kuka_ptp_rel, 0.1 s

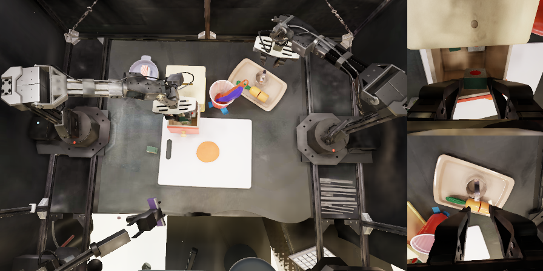R joints -49 -1 18 1 73 56, 248 -237 146, -1 1 -100, -24 -97 0, 29. L joints 10 5 20 -9 52 -75, 43 69 104, -9 -25 -96, 1 -97 25, 35. Camera -201 -18 1019, 20 1 -98, 3 -100 -1

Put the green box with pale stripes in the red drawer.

R: GRIP(29.2)
L: PTP_REL {A1 -0.19, A2 0.58, A3 0.43, A4 -0.09, A5 -1.02, A6 0.01}
L: GRIP(0.0)
